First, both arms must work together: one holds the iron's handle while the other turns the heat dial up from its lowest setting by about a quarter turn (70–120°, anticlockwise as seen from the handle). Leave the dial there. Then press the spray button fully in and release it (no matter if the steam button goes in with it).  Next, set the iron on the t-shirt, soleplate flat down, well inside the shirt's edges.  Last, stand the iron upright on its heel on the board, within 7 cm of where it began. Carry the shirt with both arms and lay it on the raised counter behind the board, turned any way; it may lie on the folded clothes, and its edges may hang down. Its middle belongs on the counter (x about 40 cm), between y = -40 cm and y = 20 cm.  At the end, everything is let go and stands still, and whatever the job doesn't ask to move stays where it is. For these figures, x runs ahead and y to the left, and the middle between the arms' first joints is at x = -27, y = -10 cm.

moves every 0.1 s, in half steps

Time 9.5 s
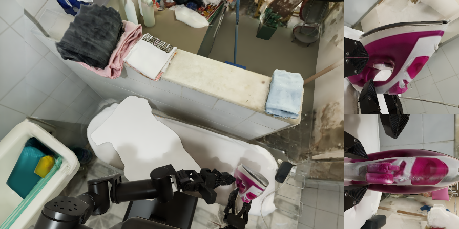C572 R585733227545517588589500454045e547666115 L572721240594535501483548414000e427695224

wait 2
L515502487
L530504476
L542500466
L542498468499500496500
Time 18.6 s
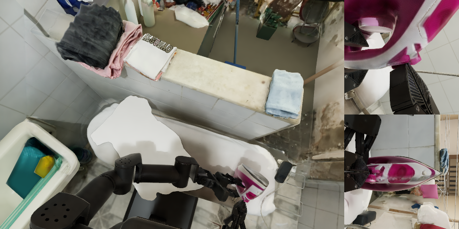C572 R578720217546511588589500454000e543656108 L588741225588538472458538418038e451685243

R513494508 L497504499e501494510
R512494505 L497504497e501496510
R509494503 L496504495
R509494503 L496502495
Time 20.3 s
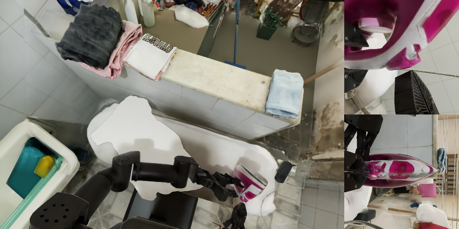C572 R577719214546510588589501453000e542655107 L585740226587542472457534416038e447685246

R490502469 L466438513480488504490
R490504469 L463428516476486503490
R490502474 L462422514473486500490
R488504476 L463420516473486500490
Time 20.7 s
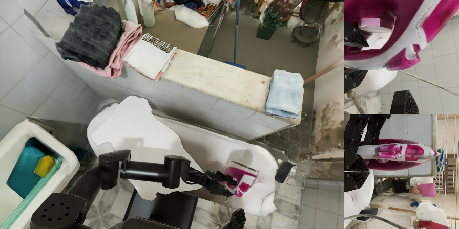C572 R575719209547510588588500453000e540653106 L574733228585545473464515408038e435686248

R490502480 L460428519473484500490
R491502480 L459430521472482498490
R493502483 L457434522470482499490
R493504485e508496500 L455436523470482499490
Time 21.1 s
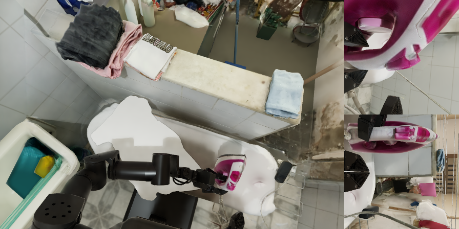C572 R574719206547510588588500453000e539652106 L563726232586545475476492403038e422687246

R494502487e510496499 L453440525472482498490
R494502489 L451444526470480497490
R497502490 L450448526470480497490e442504464
R498502492 L448452527470480497490e443504459
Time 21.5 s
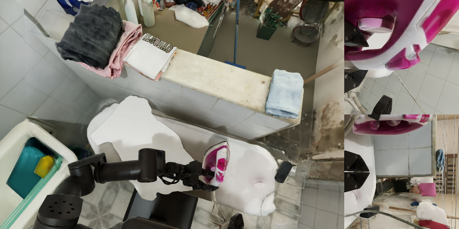C572 R573719204547510588588500453000e540652105 L550721236587543476490469405038e410687241

R498502494 L449454524467480496490
L448460527467480496490
L446466529469480495490
L446468529470478493490
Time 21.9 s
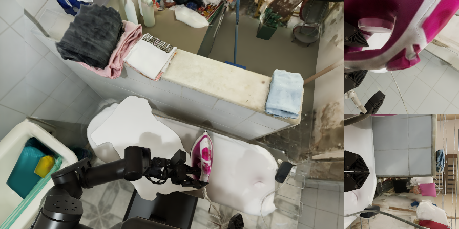C572 R573719204546510588588500453000e540652105 L538718239590538478502447415038e398685234

L446470529470478491490
L446474528468480491490
L444476528468480493490e451482452
Re511500501 L444476530470478491490e453482450
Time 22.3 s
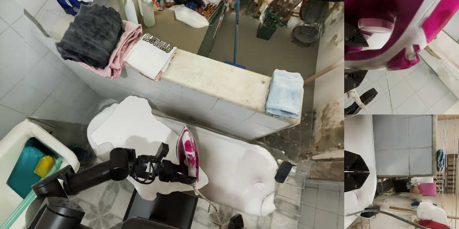C572 R573719203547511588588500453000e540651105 L525718244593532483512428431038e387681227

Re511500501 L446478528469478489490
L443486526469480489490
L442492529469478489490
L443492531469478489490
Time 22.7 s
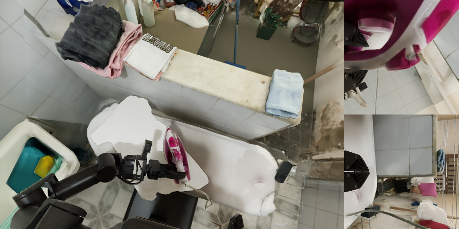C572 R573720203547511588588500453000e541651105 L513718248597524490516413453038e378675219

L442492529471478486490
L441494531471478486490
L440496529471478486490
L440496529472478486490e482480464
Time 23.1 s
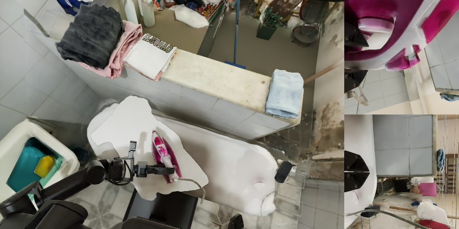C572 R573719203547511588588500453000e541651105 L500720252599515500515404476038e372670214

L441496531472480486490e487484464
L448496529474480485490
L467492523486486488490
L475492520490488488490
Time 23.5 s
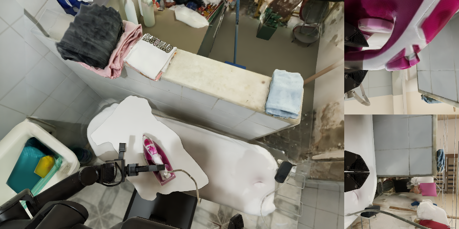C572 R573719203547511588588500453000e541651105 L490722255599509508510401494038e370667209

L478492524490488488490
L484494522493490492490
L497494516498494494490
L502494514502498493490
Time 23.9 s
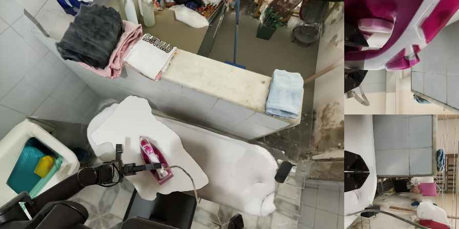C572 R573719203547511588588500453000e541651105 L487724256599507511507400499038e370667208

L504492513503498495490
L504496513
L504498511
L501496510
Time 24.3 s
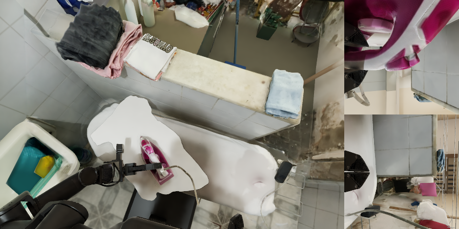C572 R573719203547511588588500453000e541651105 L487725256599506511506400499038e371668208

L499496509
L497496505501498497514
L499496503501498497511
L501496502502498499510
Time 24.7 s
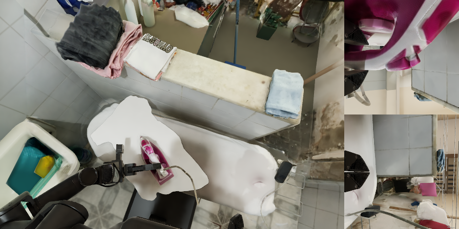C572 R573719203547511588588500453000e541651105 L487725255599505511505400499046e371668208

L501496502
L501494504
L501496504
L501496504
L502496506
L502494506
L502494506
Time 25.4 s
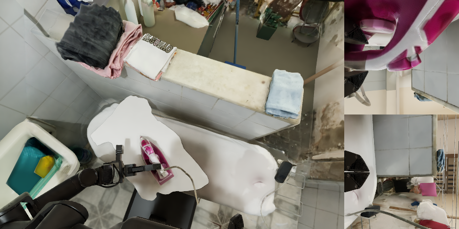C572 R573719203547511588588500453000e541651105 L487725255599505512505400498048e371668207

L501496504
L499498504
hold
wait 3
L500500500500500500460
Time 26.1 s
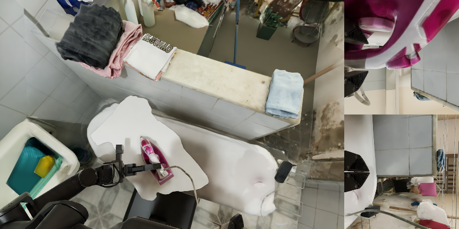C572 R573719203547511588588500453000e541651105 L487724256599505512505400498044e371668207

L500500500500500500460
L500498500500500500462
L500496500499500498463
L500498500499500498463
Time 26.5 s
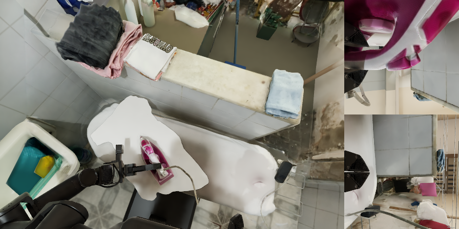C572 R573719203547511588588500453000e541651105 L487724256599505512505400498038e371668207

L500498500500500500463
L503490503
L504482507
L516472505507504502490
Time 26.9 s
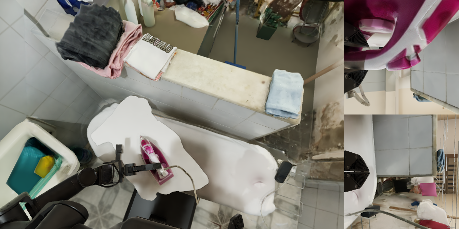C572 R573719203547511588588500453000e541651105 L487724256599507512508400498038e370667208

L531462505513508502490
L551462496523514505490
L562472489530518509490
L568470483532520509490
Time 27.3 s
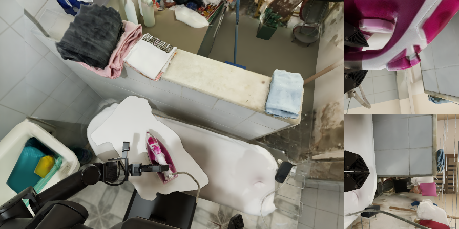C572 R573719203547511588588500453000e541651105 L496721253599515503515403481038e372669211

L570470484532520507490
L571468486533520504490
L571470486533518504490e535536518
L571470486535518504490e541538518
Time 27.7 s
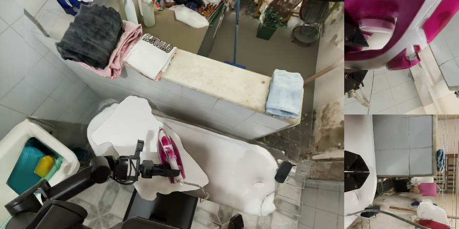C572 R573719203547511588588500453000e541651105 L509719249597524492518412457038e377675215

L573468485534518502490
L574468487534518500490
L574470487534520500490
L574472487534520500490
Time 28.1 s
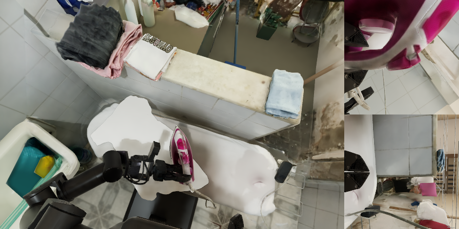C572 R573719203547511588588500453000e541651105 L522718245594531485515425435038e386681221

L574472489535518497490
L575474487534518496490
L574476483534518496490
L575478485534518496490
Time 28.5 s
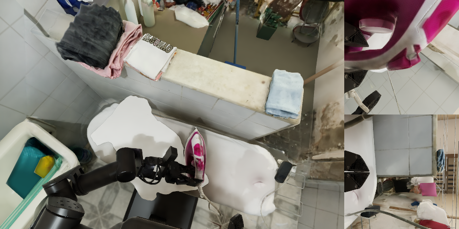C572 R573719203547511588588500453000e541651105 L533718241591536481507441419038e395686227

L575484485534518496490
L574486483534520494490e567518527
L574486481533520492490e567516525
L576490482532518490490
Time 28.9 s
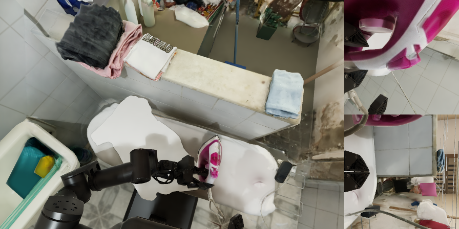C572 R573719203547511588588500453000e541651105 L547720237588542478492466406038e409689234

L576492482534518489490
L576494480534518489490
L576496480534520487490
L574500481532520488490
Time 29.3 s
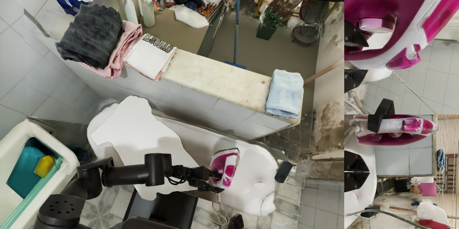C572 R573719203547511588588500453000e541651105 L560724233587543476478489403038e420690240

L572504484532518488490
L572506482531518486490
L571506480531518484490
L569512480529516485490
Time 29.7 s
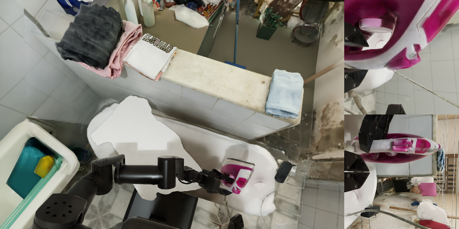C572 R573719203547511588588500453000e541651105 L572730230587543474466512407038e431689243

L567516481527516485490
L564516482525516486490
L556510484520512485490
L544502488517510486490
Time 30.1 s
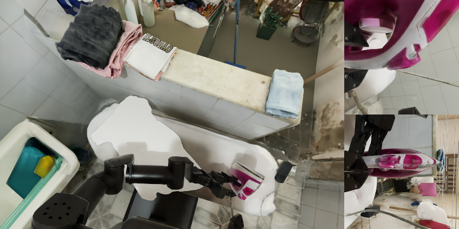C572 R573719203547511588588500453000e541651105 L582737227587541472459529414038e442688243

L537502490513508489490
L534500494510504491490
L529494493508504491490
L524490490506504492490
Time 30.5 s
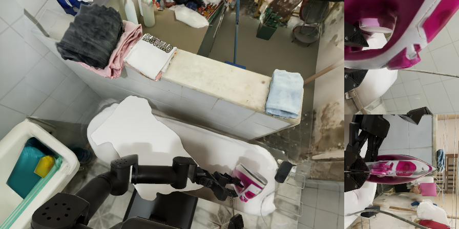C572 R573719203547511588588500453000e541651105 L586740226587540472457536417038e448687242

L517494495505502494490
L512496498
L508498500e511492509
L506502498e511492509
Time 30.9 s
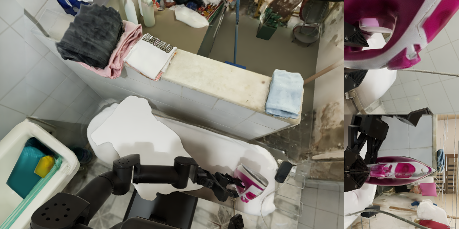C572 R573719203547511588588500453000e541651105 L587741225588539472457537418038e450686243

L504506499
L504508501
L503508501
L500508500
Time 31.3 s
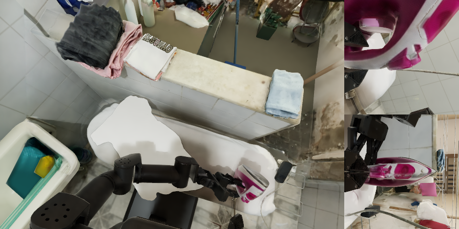C572 R573719203547511588588500453000e541651105 L588741225588538471457538418038e451686243

L500508500500500500514
L501508502500500500510
L499508503501500502509
L498506501
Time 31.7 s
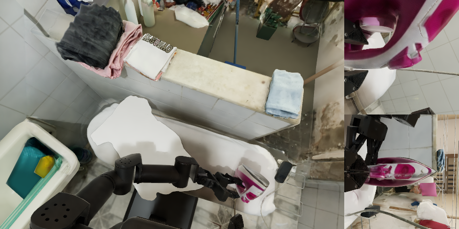C572 R573719203547511588588500453000e541651105 L588741225588538471457538418047e451686243

L499504503
L499504503
L499504503
L499504503
L499504503
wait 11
L487502506
L478500511
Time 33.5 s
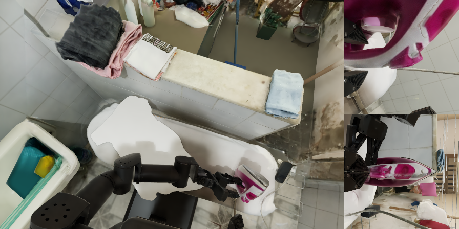C572 R573719203547511588588500453000e541651105 L587741225588538471457538418047e449686244

L456498520
L441494527
L437492534500496500500
L438490536497496499500
